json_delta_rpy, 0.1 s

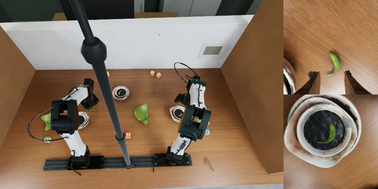R 281 -352 144, 0 0 -100, -63 -77 0, 100. L 357 261 64, 14 12 -98, 66 -76 0, 28. Camera -175 -49 995, 55 -4 -83, -4 -100 2

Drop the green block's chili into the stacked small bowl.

{"right": {"grip": 1.00}, "left": {"position": {"x": -0.4, "y": -0.2, "z": -0.1}}}
